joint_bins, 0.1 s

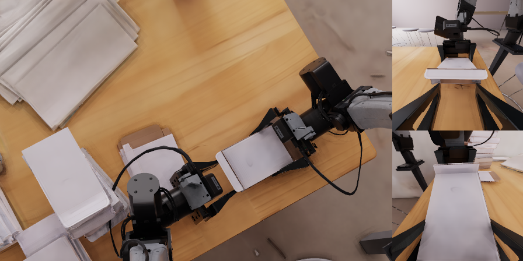R joints 7 120 49 2 -70 -67, 314 -110 19, 0 95 -32, 100 -1 -2, 87. L joints -26 122 49 40 60 29, 314 -8 50, -1 -96 -27, -100 1 0, 62. Camera 206 120 1264, 17 -11 -98, -52 -86 0

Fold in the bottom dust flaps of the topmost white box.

128 128 128 128 128 128 218 128 127 127 125 127 129 161
